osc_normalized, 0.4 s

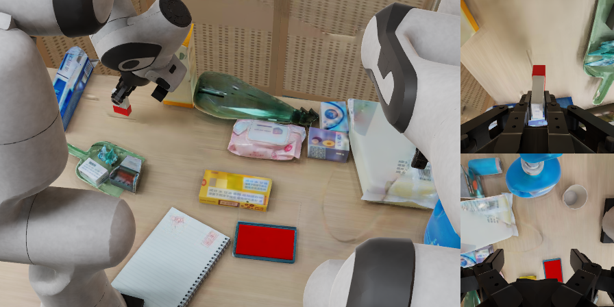R 327 -254 309, -3 0 -100, -100 0 3, 85. L 473 368 103, 6 49 -87, -99 11 -1, 14. Camera -328 -112 1041, 59 16 -79, 27 -96 0

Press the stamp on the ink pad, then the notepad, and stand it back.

[0.000, 0.000, 0.000, 0.000, 0.000, 0.000, -1.00, -0.163, -0.215, 0.071, 0.007, 0.009, 0.010, 1.00]
